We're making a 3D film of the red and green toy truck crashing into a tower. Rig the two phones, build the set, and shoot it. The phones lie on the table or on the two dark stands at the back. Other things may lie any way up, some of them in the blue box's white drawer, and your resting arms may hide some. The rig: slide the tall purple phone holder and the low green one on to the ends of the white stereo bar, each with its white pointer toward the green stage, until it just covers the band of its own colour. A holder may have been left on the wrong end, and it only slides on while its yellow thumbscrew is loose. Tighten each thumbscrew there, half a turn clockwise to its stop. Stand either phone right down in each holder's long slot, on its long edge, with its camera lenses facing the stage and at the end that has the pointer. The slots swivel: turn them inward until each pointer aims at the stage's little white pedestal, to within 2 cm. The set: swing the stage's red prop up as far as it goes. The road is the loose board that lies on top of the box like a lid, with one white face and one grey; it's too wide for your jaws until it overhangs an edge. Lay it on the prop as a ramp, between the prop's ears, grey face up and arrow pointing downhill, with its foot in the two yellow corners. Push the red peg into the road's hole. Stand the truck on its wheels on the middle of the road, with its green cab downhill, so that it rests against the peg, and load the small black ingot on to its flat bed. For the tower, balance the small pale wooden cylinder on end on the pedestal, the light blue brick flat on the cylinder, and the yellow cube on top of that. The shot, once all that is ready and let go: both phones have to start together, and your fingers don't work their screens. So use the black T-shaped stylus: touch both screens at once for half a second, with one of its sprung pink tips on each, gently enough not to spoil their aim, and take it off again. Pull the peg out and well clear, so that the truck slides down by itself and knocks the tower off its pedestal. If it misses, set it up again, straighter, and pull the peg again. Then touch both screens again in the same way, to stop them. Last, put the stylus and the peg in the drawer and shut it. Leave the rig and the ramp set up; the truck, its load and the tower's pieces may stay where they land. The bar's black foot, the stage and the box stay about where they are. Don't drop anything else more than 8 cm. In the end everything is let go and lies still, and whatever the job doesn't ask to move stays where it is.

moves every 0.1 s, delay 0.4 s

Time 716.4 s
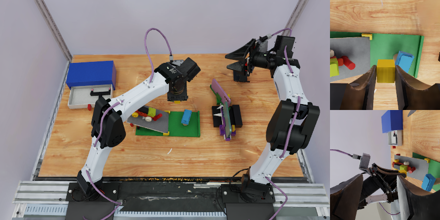C559 R559665408420527553528596494050 L514699384505587549600495498023

L513524492499501504490
L511523494499500504490
L509526495499500504490
L507527495499500505490
L507529494498500505490
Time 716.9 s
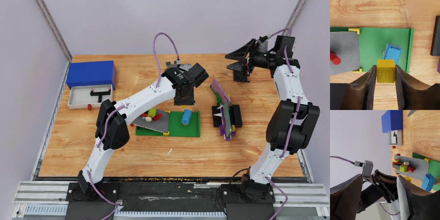C559 R559665408420527553528596494050 L518700381506587549600495497023

L508527493498501505490
L508525495499501505490
L507525496499500505490
L505524497499500505490
L505523498499500505490
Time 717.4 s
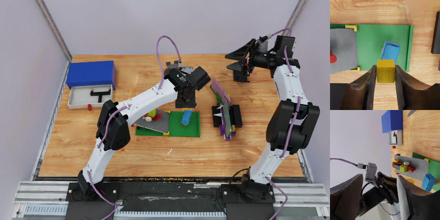C559 R559665408420527553528596494050 L519702379506587549600495496023

L504522498499500504490
L505522498499500504490
L504519498499500504490
L503513498
L501504500
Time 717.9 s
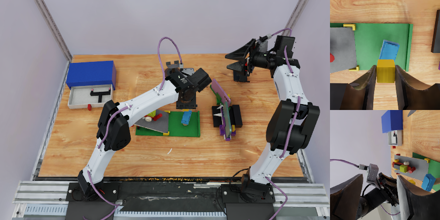C559 R559665408420527553528596494050 L520704379505587549600497496023

L500496501
L499495501
L500495501
L500495501
L500495501
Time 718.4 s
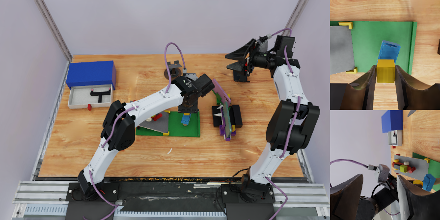C559 R559665408420527553528596494050 L520710378501588547600501496023

L500496501
L500496500
L500496500
L500496501
L500496501
L500496500
L500496500
L500496500
L500496500
L500496500
L500496500
L500496500
L501500500
L502503500499500499490
L503505500
L503508500
L503511499498500500490
L502513499
L501514498
L501515498
L500516497497500501490
L499516497497500501490
L499516497497500502490
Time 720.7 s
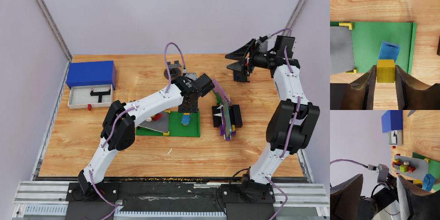C559 R559665408420527553528596494050 L521709378502588548600500496023

L499516497497500502490
L499515497497500502490
L499515497497500502490
L499515497497501502490
L499514497497501502490
L500511497
L501508499
L501507499
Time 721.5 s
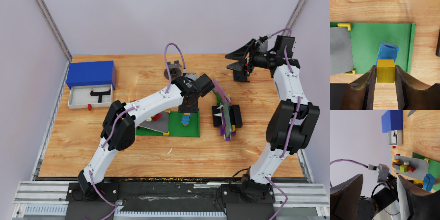C559 R559665408420527553528596494050 L521711378502588548600500496023

L500506500
L500504500
hold
hold
hold
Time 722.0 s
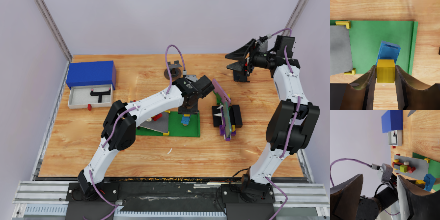C559 R559665408420527553528596494050 L521713378501589546600501496023

hold
L500500501
L500501501
L500503501
L500504500
L499504500
L499504500
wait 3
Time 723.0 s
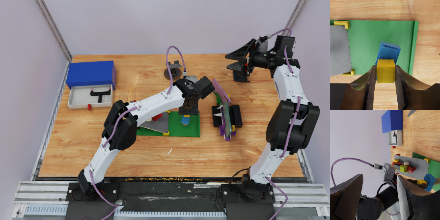C559 R559665408420527553528596494050 L521714378501589546600501496023

hold
L499499500500500500540
L499499500500500500540
L499499500500500500536
hold
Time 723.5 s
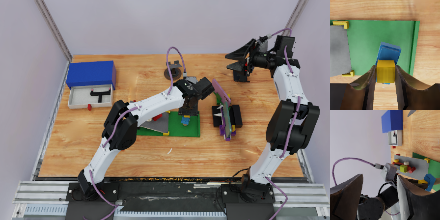C559 R559665408420527553528596494050 L521715378501589546600501496023

hold
L500498500
L500498500
L498496499499500501500
L496494497
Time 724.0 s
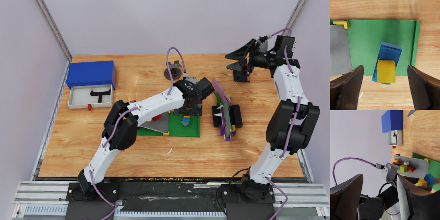C559 R559665408420527553528596494050 L521715377501589545600501496062

L496491496
L496487496
L496483496499500501500
L497478496
L498473496500500500500
L498472496
L499472496
L501471497501500499500
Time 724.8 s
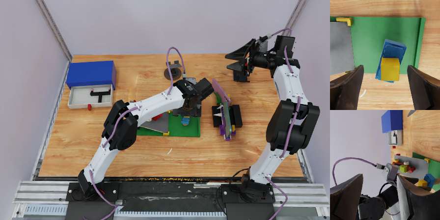C559 R559665408420527553528596494050 L519714376499590544600503496062

L504474498
L504481498501500498500
L503490497
L501498496
L501498496
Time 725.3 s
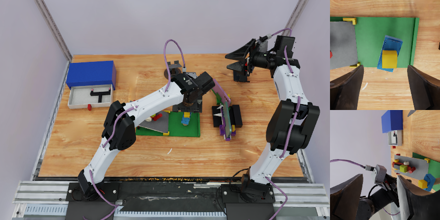C559 R559665408420527553528596494050 L520705377501589545600501496062

L502498496
L502498496
L502498496
L502498497
L503498497
L503499498
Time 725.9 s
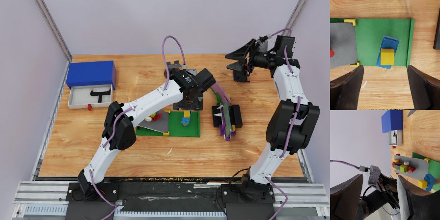C559 R559665408420527553528596494050 L520703377501589546600500496062

L503500498
hold
hold
hold
hold
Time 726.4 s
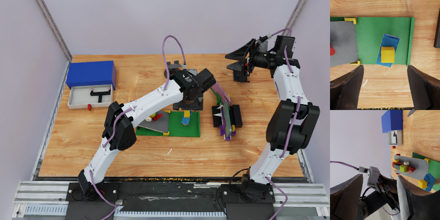C559 R559665408420527553528596494050 L520702376501589546600501495062

hold
L487488501498501502500
L474476501495503504500
L464465511496503501508
L456461521498503499508
L448471525498502499506
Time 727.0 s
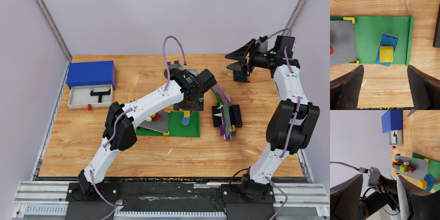C559 R559665408420527553528596494050 L520701375501589545600501495062

L447471523500502498500
L450475516500503497500
L453483514500504498500
L457492515499504498500
L456498516499504499500
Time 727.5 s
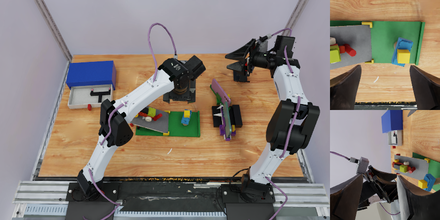C559 R559665408420527553528596494050 L507694383500591541600501498069

L468498512500504499500
L466498512500504498500
L465496513501503498500
L459497513500503498500
L466496511501503498500
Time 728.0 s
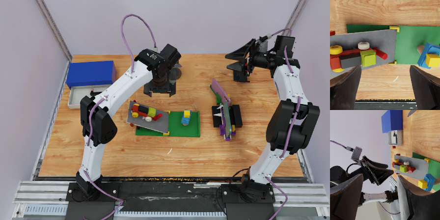C559 R559665408420527553528596494050 L489693388499593537600501498069

L463497512501503498500
L463498511500503498500
L459500512500504499500
L468498509501504499500
L464499510501503499500
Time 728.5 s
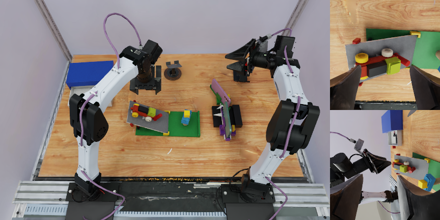C559 R559665408420527553528596494050 L475695393498594534600502500069

L463498511500503498500
L459499512500503498500
L467498509501503498500
L465500511501503499500
L465503512501503499500
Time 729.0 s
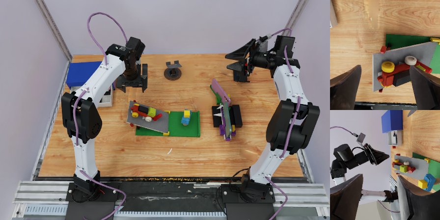C559 R559665408420527553528596494050 L463697397498595531600502500069

L462505514500503499500
L469505512500503499500
L466510515
L467512519501503499500
L465513524502503499500
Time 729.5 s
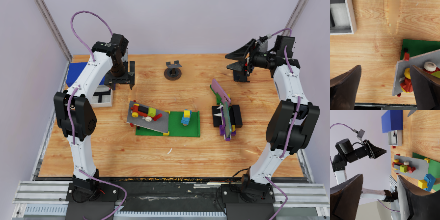C559 R559665408420527553528596494050 L449698401498596530600501502069

L472510521503502499500
L470512522504502499500
L470514522504502499500
L467519524504502499500
L474518520503502499500
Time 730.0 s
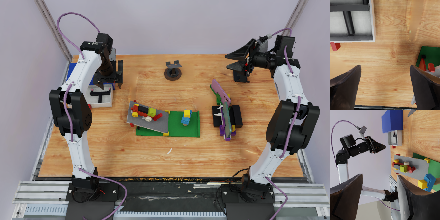C559 R559665408420527553528596494050 L434703406497596527600502505069

L476522516502502499500
L479521512502502499500
L481522510501502498500
L483525506
L486525503498502498500
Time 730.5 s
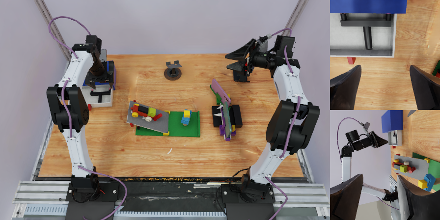C559 R559665408420527553528596494050 L424710411496596526600502507069

L488523500498502499500
L489519500498501499500
L491517499
L492516498
L492517497498502498500
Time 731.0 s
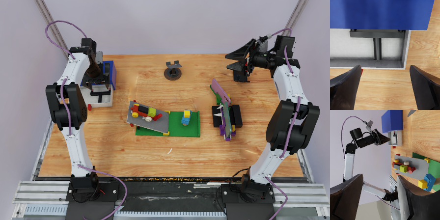C559 R559665408420527553528596494050 L419716414496596526600502507069

L491517497498501498500
L492516497
L493513497
L496510497
L497508498
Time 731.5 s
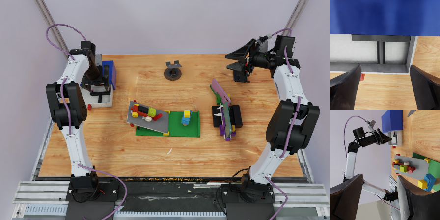C559 R559665408420527553528596494050 L417719413496597525600502507069

L497507498
L497508498
L497506498
L497503499
hold
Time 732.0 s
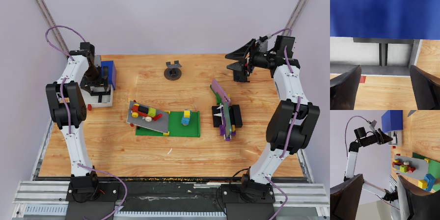C559 R559665408420527553528596494050 L417721413497597524600502507069

hold
hold
hold
hold
L499506505501500501479
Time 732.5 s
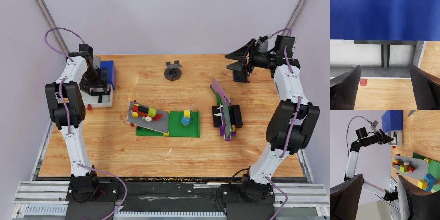C559 R559665408420527553528596494050 L416722413498597524600500506069

L499512509502501501479
L499513509502501501484
L498517506
L498517503
L499516502
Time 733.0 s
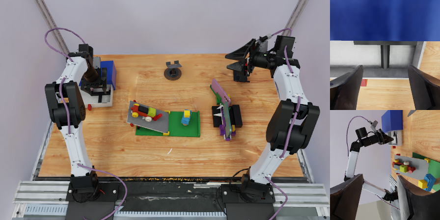C559 R559665408420527553528596494050 L416724414498597525600501506049

L499512502
L499510502500500500500
L499509501
L499510500499500500500
L500510499
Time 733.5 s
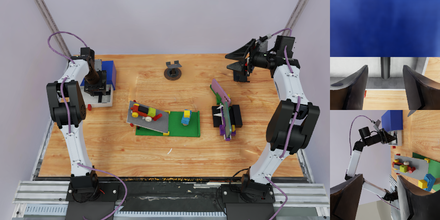C559 R559665408420527553528596494050 L416729414498597525600501505048

L500510499498500500500
L500510498
L500508498
L500506498
L500503500
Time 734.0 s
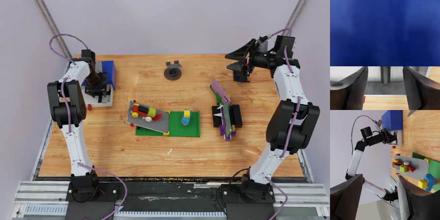C559 R559665408420527553528596494050 L416731414498597524600501505048

L500502501
L500502501
L500502500
hold
hold
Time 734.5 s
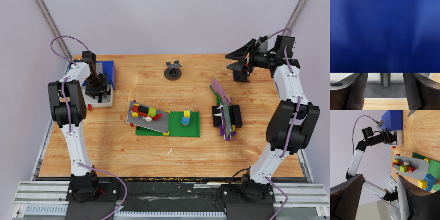C559 R559665408420527553528596494050 L416733413498597524600501505048

L500501500499500500460
L500500501500500500460
L500500501500500500465
L499499501500499501485
L498499501500499501485
L498499501500499501485
L498494497499499501490
L499489493497500501490
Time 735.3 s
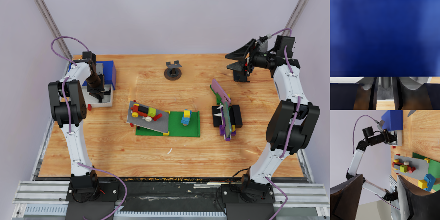C559 R559665408420527553528596494050 L416733413499597523600500505015

L500482492
L500476491
L500471492
L499468492
L499463492503499501490
L499458491504499501490
L499454489504499501490
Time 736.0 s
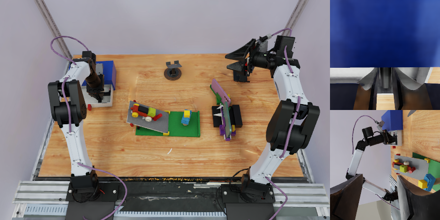C559 R559665408420527553528596494050 L416732411499598518600500505015

L499455487504500501490
L500462487
L500468489
L500474493503500501490
L499478496503499501490
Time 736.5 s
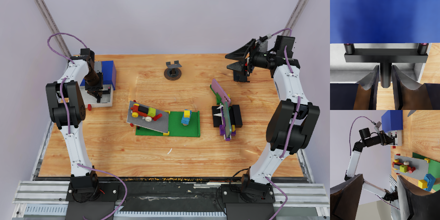C559 R559665408420527553528596494050 L416724409499598520600500505016

L499478498504499501490
L499478498504499501490
L499478498504500501490
L498478499504500501490
L498480499504499501490
